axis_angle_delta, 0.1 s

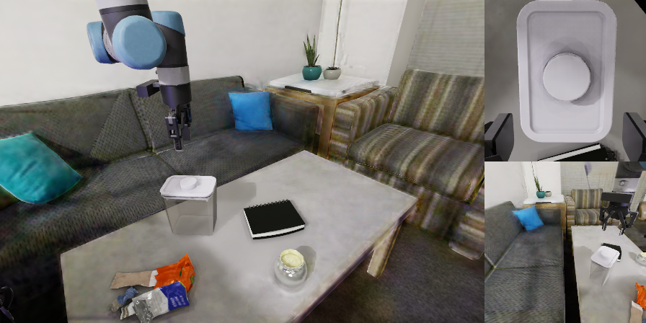R 543 3 310, 0 0 -100, 79 62 0, 63. Camera 203 -531 572, 65 60 -48, 67 -74 -2

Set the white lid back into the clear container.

done
